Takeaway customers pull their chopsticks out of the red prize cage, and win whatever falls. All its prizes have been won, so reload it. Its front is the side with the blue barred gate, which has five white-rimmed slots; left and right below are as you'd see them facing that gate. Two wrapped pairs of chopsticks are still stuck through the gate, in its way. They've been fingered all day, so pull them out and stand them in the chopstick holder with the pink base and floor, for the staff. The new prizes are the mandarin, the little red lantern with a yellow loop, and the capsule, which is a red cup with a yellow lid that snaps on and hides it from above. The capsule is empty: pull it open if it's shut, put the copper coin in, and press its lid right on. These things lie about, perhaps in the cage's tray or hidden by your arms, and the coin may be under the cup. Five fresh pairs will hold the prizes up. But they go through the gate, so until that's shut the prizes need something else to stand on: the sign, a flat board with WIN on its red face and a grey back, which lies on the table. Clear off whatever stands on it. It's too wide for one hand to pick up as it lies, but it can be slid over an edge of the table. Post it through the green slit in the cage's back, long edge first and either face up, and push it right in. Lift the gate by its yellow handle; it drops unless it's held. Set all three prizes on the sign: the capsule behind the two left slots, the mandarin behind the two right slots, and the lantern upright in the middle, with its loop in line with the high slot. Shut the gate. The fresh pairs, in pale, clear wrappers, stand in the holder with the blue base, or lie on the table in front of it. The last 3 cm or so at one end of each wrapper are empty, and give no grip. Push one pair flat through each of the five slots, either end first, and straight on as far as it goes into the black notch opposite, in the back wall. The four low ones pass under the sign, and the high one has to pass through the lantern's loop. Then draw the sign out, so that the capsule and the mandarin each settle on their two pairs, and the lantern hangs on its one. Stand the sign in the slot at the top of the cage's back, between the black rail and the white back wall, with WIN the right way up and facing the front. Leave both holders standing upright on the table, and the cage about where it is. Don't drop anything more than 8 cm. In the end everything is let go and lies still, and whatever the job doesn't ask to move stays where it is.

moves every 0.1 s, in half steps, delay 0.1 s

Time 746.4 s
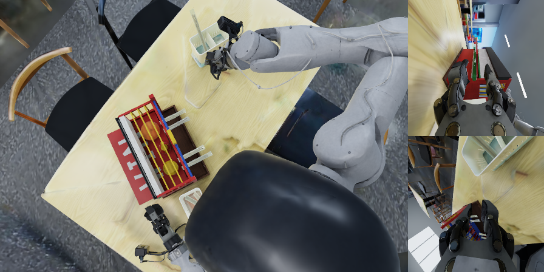C581 R507750356448583522584554494020e614673331 L457770236441501581500400501033e543718150

R519494576526476496500
R514496578524476495500
R506498556516484497500
R503498553516486494500
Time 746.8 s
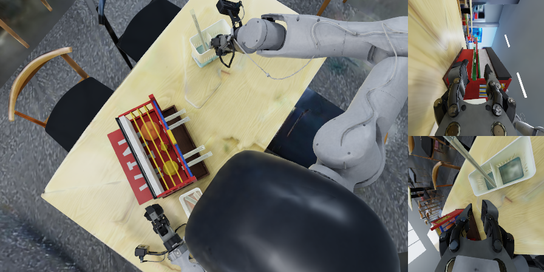C581 R510749370446580527584552516020e615672331 L457770236441501581500400501033e543718150

R498496562522480492500
R499496548515486495500
R493492532518490493500
R485488529525486486500
